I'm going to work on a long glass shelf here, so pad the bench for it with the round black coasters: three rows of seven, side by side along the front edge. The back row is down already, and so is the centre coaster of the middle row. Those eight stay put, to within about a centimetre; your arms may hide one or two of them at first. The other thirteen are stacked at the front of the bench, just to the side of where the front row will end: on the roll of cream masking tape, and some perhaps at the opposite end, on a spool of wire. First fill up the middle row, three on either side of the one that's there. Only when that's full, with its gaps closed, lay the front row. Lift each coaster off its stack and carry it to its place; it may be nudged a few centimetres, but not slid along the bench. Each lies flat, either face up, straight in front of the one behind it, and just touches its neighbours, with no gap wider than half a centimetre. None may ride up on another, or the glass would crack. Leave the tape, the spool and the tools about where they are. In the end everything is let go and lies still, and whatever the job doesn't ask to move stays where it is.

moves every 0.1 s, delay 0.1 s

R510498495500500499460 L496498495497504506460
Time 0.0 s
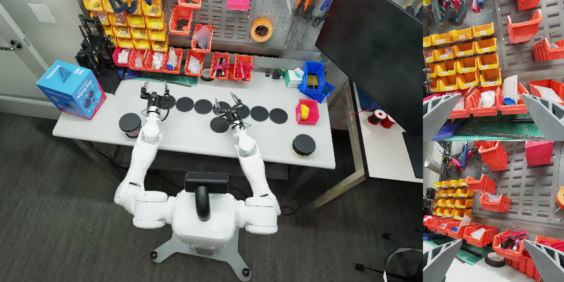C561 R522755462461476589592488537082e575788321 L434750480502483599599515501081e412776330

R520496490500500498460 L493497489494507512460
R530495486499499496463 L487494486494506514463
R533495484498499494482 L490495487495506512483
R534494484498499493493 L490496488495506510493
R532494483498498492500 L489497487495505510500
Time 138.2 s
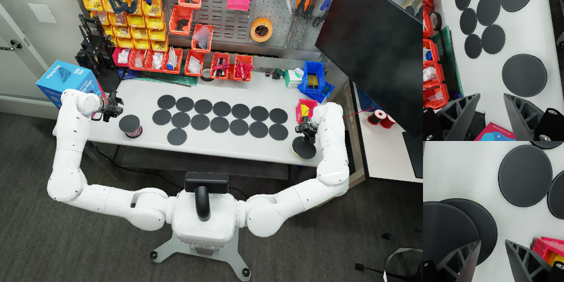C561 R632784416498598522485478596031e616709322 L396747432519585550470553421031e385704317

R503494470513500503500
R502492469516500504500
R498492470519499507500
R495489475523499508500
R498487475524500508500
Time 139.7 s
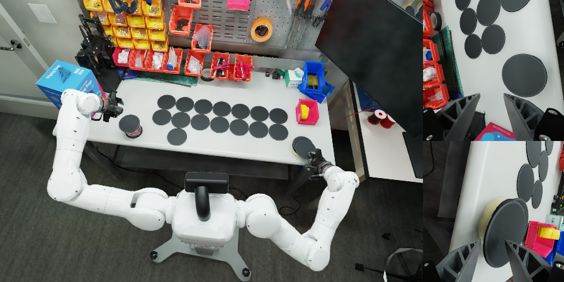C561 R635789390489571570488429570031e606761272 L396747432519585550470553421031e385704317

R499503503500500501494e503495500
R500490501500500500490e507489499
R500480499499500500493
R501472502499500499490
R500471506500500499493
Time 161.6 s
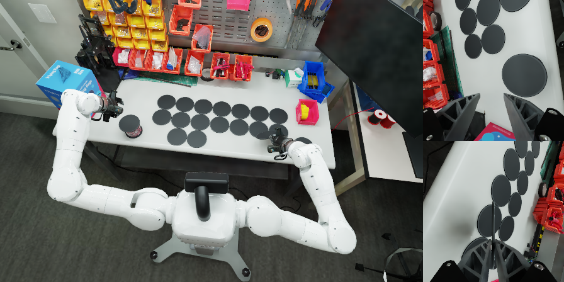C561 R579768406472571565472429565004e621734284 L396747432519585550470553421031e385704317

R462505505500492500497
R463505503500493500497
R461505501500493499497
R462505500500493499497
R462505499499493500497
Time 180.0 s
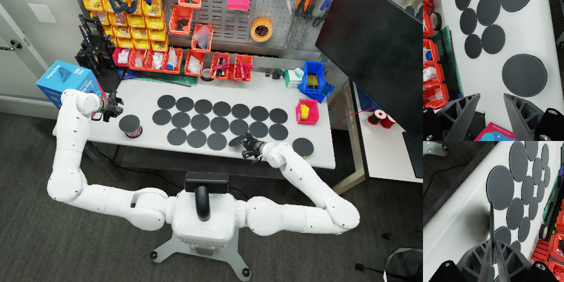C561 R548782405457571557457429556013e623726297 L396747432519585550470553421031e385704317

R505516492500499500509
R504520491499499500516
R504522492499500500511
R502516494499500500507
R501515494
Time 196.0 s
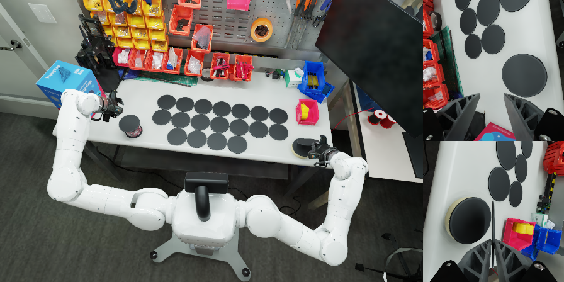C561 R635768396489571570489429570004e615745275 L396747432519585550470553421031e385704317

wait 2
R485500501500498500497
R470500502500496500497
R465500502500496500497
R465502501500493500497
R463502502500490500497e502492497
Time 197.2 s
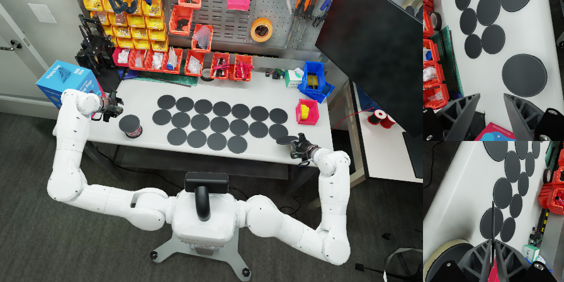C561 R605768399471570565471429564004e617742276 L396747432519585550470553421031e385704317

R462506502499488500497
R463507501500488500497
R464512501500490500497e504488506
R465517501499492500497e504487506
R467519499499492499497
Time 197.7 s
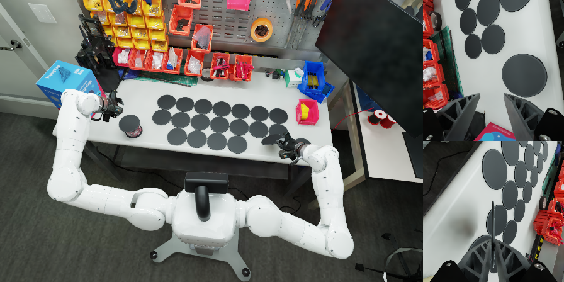C561 R587772401460570559461428558004e619738279 L396747432519585550470553421031e385704317

R471521500499495499497
R472523500
R479518499
R485513498
R495510498500499500514
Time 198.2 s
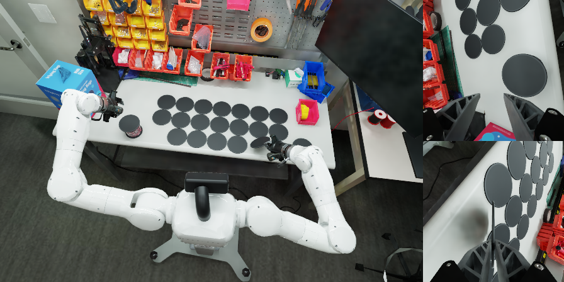C561 R577780402458570557458429556004e620736281 L396747432519585550470553421031e385704317

R499510495500499500509
R503513493499500500515
R504515492499500500509
R503519492499499500516
R503521493500500501512
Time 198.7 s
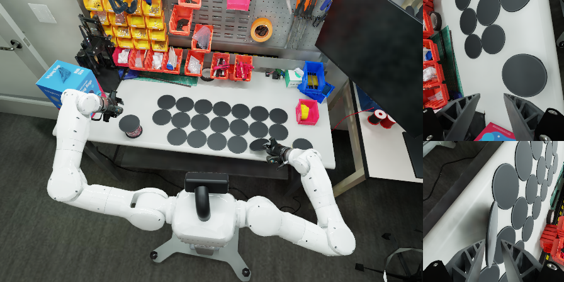C561 R578786400458570557457429556025e619736279 L396747432519585550470553421031e385704317

R502515495499500501507
R502514495e500496497
R502514497
R503515496
R501512496
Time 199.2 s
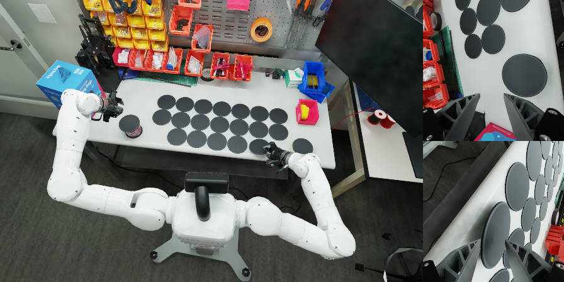C561 R579793399457570557457429556031e619736277 L396747432519585550470553421031e385704317

R501509496
R502508496
R502506497
R503505495496500497500
R504504493492500493500
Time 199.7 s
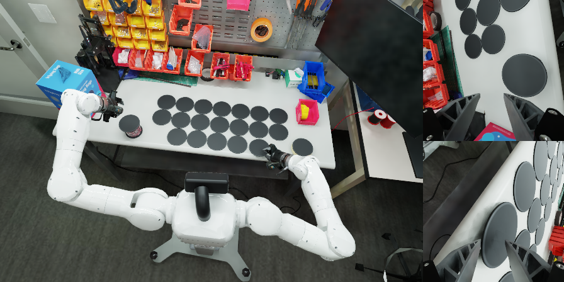C561 R580796397458572555457431558031e619736278 L396747432519585550470553421031e385704317

R503501495492500492500
R500499498496499496500
hold
hold
hold
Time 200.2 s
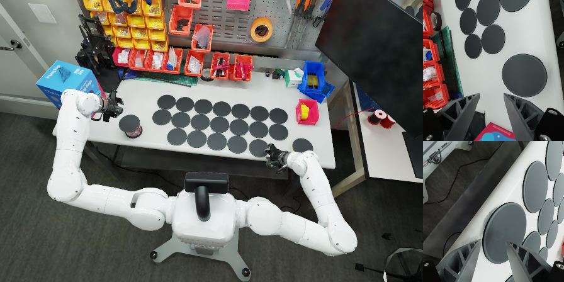C561 R581796396463578549453438563031e620734281 L396747432519585550470553421031e385704317

hold
R505499502
R509498504
R507498504
R502500503
R499502503
R499502503
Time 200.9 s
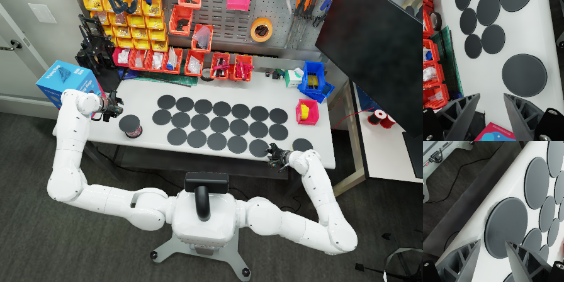C561 R583796397462579549452438562031e620734282 L396747432519585550470553421031e385704317

R499501502
R498500502
R497500503
R496500504
R496500504
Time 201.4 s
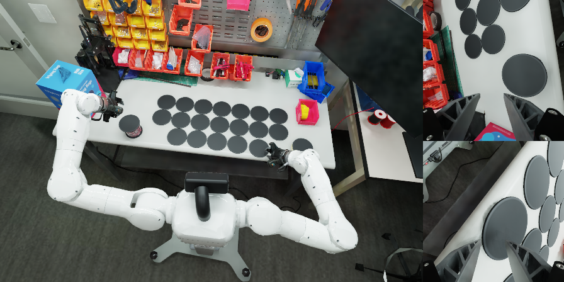C561 R582797398463579549452438563031e621733283 L396747432519585550470553421031e385704317

R496500504
R496500504
R496500504
R496500504
R498499503
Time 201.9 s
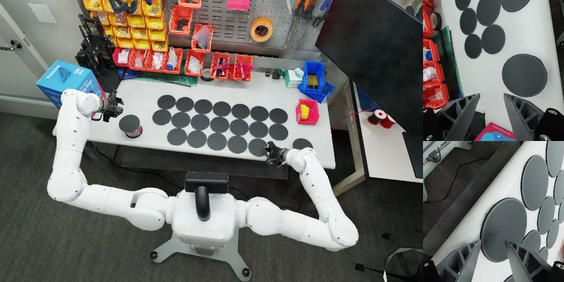C561 R580797399463579549452438563031e621732285 L396747432519585550470553421031e385704317

R499499502
hold
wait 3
R502496498
R505492495
R507482498
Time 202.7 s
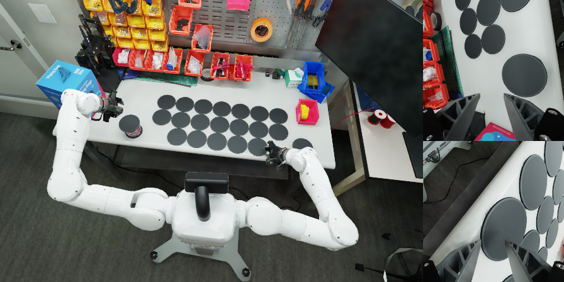C561 R581795399462579549453439563031e621732286 L396747432519585550470553421031e385704317

R507474503
R517476512499503498500
R527483518496505497500
R528487520495505497500
R530492520493507496500
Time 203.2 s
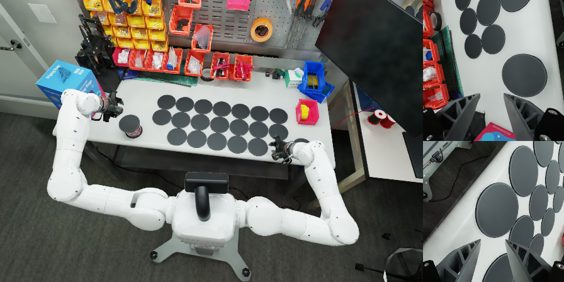C561 R590787403466582546455443569031e622729291 L396747432519585550470553421031e385704317

R531497520491509495500
R532498521489511494500
R531499521487512493500
R531498521486512493500
R531500520486512493500
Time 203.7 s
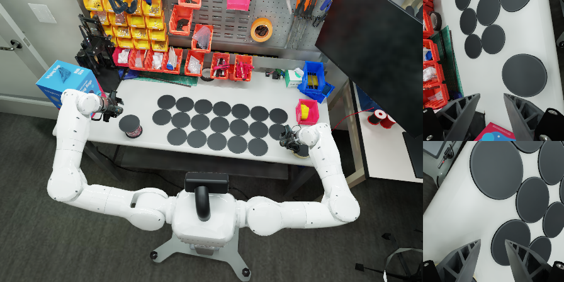C561 R607786413484594530467466588031e621719312 L396747432519585550470553421031e385704317

R532502520487512493500
R531502519487512493500
R530503518489510494500
R526504516492507496500
R522506511494505497500
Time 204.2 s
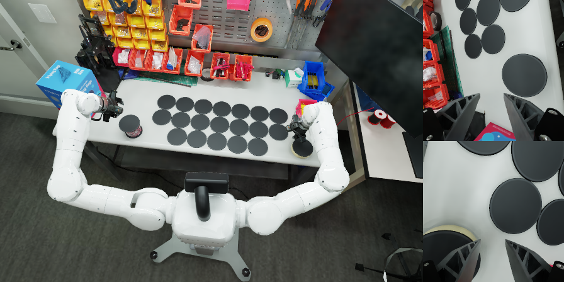C561 R620786421495599516480484597031e615712330 L396747432519585550470553421031e385704317

R517505508495504497500
R513504507496503498500
R509503504497502499500
R507506502
R506507502
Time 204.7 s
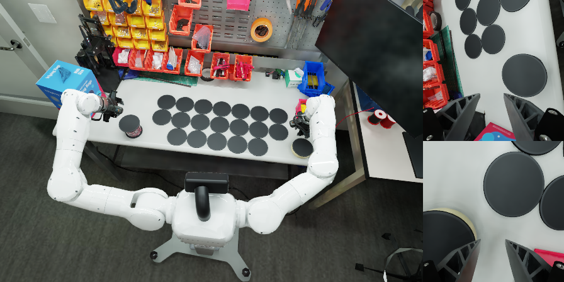C561 R626787424498599510484489598031e609711340 L396747432519585550470553421031e385704317

R505507502
R505507502e493496507
R505507502499501500500e492496508
R509505501
R504503501
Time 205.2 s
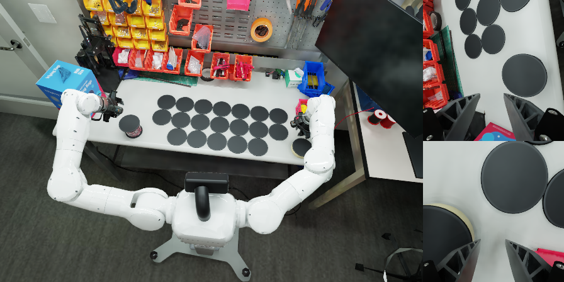C561 R629790426498599510485490598031e607711343 L396747432519585550470553421031e385704317

R501503499
hold
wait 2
R500504498
R500507497
R501506494
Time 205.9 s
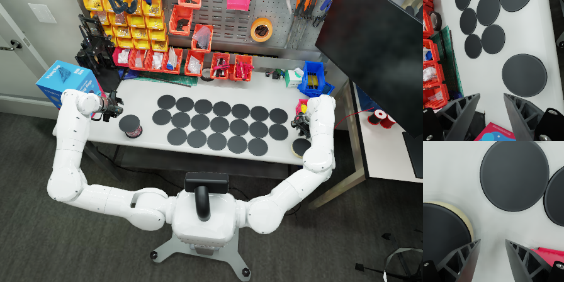C561 R629792426498600510485490598031e607711343 L396747432519585550470553421031e385704317

R502503492
R502500491
R502499490
R502499490e506492489
R502499489e505491490
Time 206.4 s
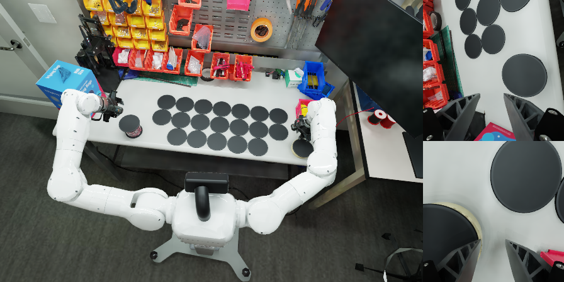C561 R629793421497600510485490598031e610711338 L396747432519585550470553421031e385704317

R504499488
R503499488
R503500489
R502500488
R502493492506500501500
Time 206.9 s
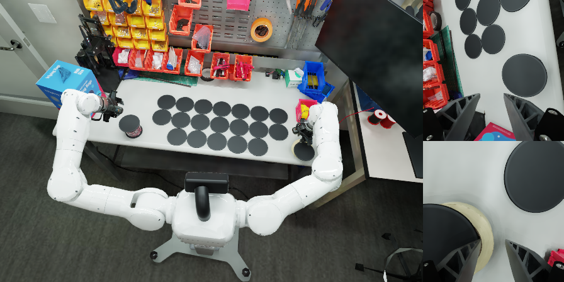C561 R630793416498600509485490598031e614710330 L396747432519585550470553421031e385704317

R501485497513500502500
R501485488514500503500
R501490476511500503500
R502492470513500504500
R503491469517500504500
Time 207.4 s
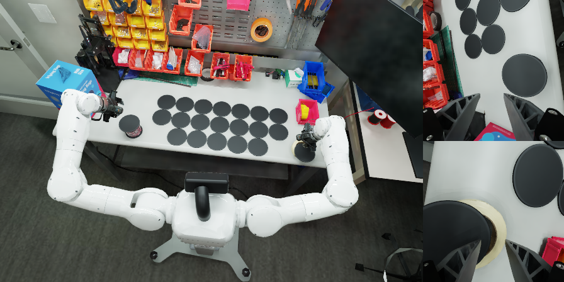C561 R633788407496596529485471595031e620720308 L396747432519585550470553421031e385704317

R502490469520500505500
R501489470521500506500
R502490469521500505500
R505490468520500504500
R505495469517501504500e470533450
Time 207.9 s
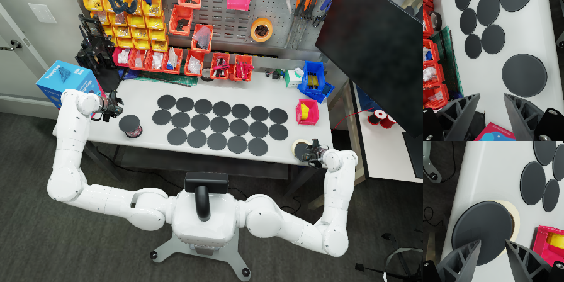C561 R634784391490580559486440579031e615747278 L396747432519585550470553421031e385704317

R507502469515502503500e470522454
R505516477508501502500
R503525489503501501500
R499522504
R497517511
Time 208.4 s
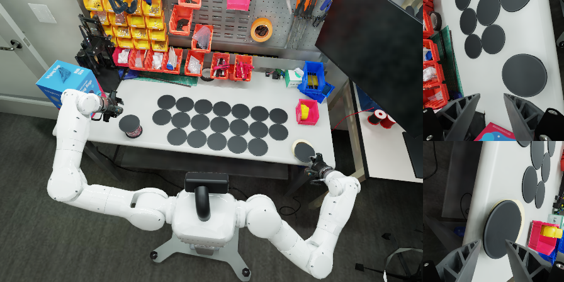C561 R635791384489571570489429570031e605757265 L396747432519585550470553421031e385704317

R497510513
R497509512
R499504508500500500494
R500501503500500500494
R501488501501501500490
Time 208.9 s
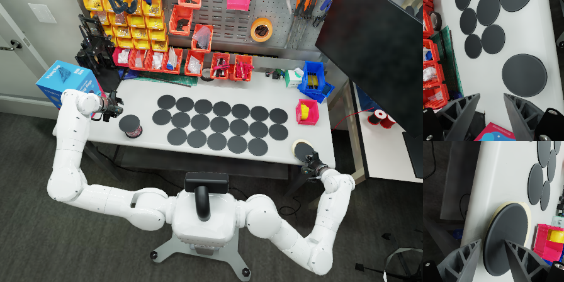C561 R635795388489571570489429570027e606757268 L396747432519585550470553421031e385704317

R501477500501501500493
R500469504500500500490e510484502
R500469507500500499493e513481504
R500473509500500498491
R499477510500500499494
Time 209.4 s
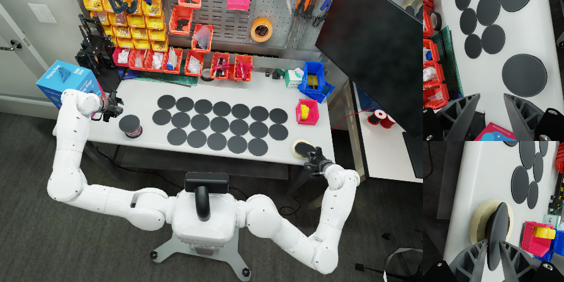C561 R634783390489570570490429570013e610753269 L396747432519585550470553421031e385704317

R498481511500500500487
R500485511500500500490
R501487506
R501486502
R501481500
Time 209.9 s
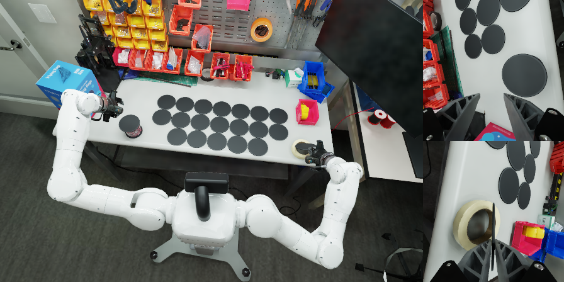C561 R633776394488571569490430570004e613749273 L396747432519585550470553421031e385704317

R501476501
R501483501e503491500
R502492501e502493498
R502500499
hold
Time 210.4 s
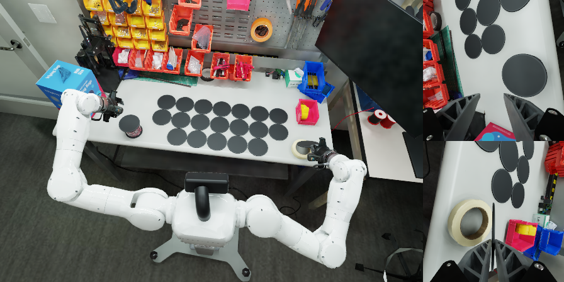C561 R634770394489571570490429570004e614746273 L396747432519585550470553421031e385704317

R501498501
R501498501
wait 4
R488500501500497500497
R477500502500495500497
R468501503500490499497
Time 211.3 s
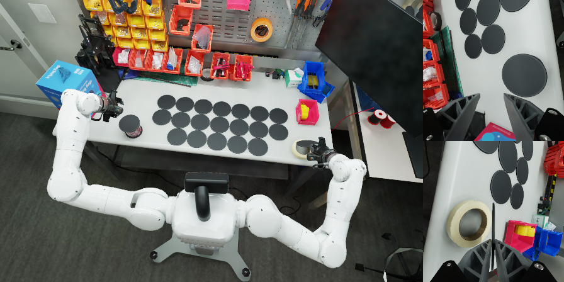C561 R630769395487570570488429569004e615746274 L396747432519585550470553421031e385704317

R466502502500486499497
R466502502500482500497e506487504
R466503503500481500497e507484507
R471507502499483499497
R470509502499483500497
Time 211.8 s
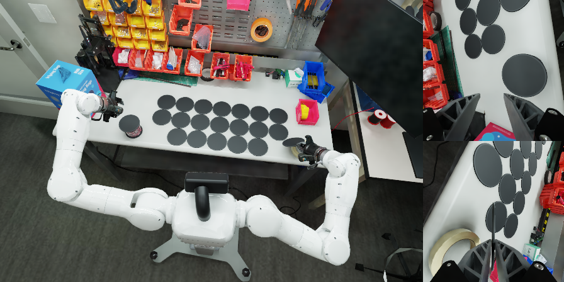C561 R613770397468570564468429562004e617742276 L396747432519585550470553421031e385704317

R476519501499485500497
R483527501499488500497
R488529499499494500497
R489525499
R493518497499499500514e500498497
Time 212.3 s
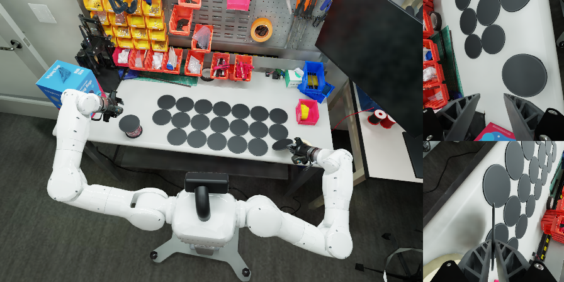C561 R605780398458570558458429556004e618740279 L396747432519585550470553421031e385704317

R498512496499499500509e500497497
R503513494499499499515
R505514493500500500509
R505520492499500500516
R504522493499500500512
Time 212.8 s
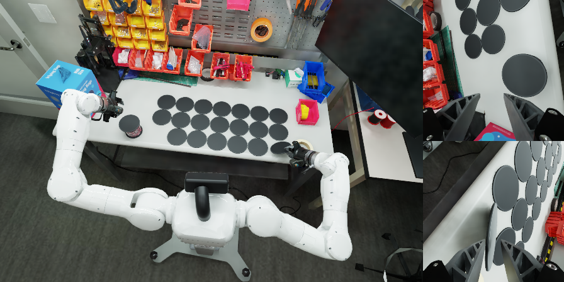C561 R606788395458571557457429556028e617741276 L396747432519585550470553421031e385704317

R502514496500500500507
R501512496
R501513497e500496498
R501514496e501495499
R501513496
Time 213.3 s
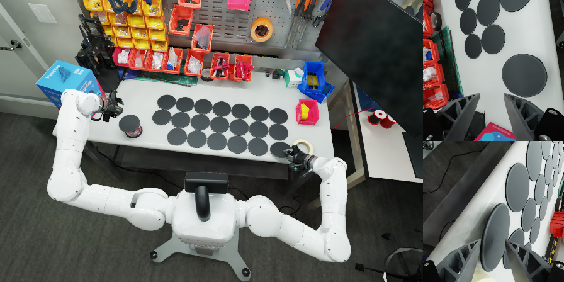C561 R607794394458570558458429556031e616742275 L396747432519585550470553421031e385704317

R501509496
R502508495
R502506496
R503504496496500497500
R504503494492499494500e506484508
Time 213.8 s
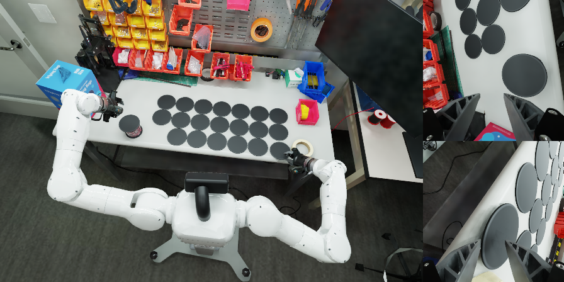C561 R608797392459572556457431558031e617740275 L396747432519585550470553421031e385704317

R503501495491499493500e507482510
R501502496494499496500
R499501498
R500501498
hold
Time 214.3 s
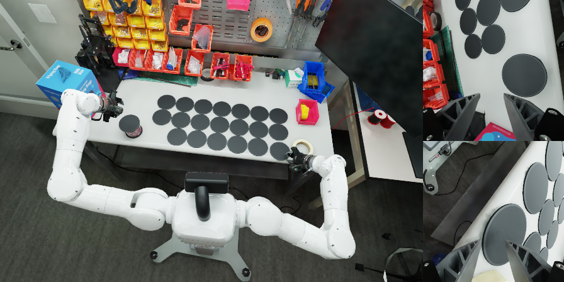C561 R609796391462578549453438563031e618736277 L396747432519585550470553421031e385704317

hold
R504499500
R508497502
R506499503
R502502503
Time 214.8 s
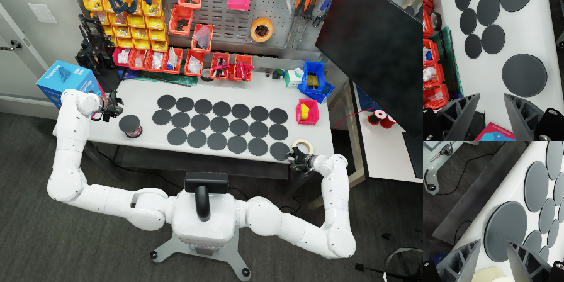C561 R611796392462579549453438563031e619736278 L396747432519585550470553421031e385704317

R498503502
R498502502
R498500503
R497499504
R496499504
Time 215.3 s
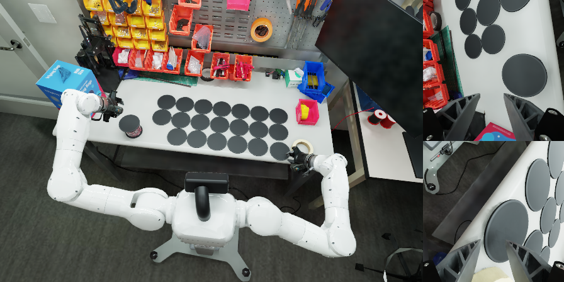C561 R610797393463579549453438563031e619736279 L396747432519585550470553421031e385704317

R496500504
R495500504
R496499504
R496499504
R495499504
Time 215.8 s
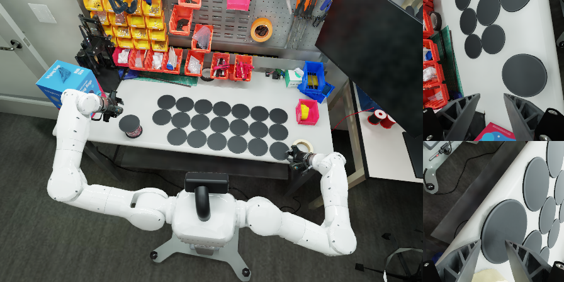C561 R609797394463579549453439563031e620735280 L396747432519585550470553421031e385704317

R495500504
R495499504e502493502
R496499503e501494501
R498500501
hold
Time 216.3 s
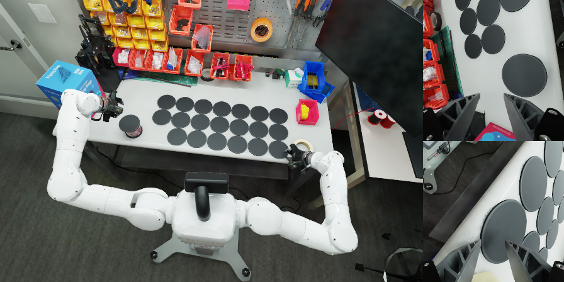C561 R608797396463579549453438563031e620733281 L396747432519585550470553421031e385703318

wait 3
R501496497 L503507504499501502500
R504493494 L507514507498502503500
R504484496 L510521509494503508500
R502478498 L511524510492504512500
R502472499 L512524511491505514500
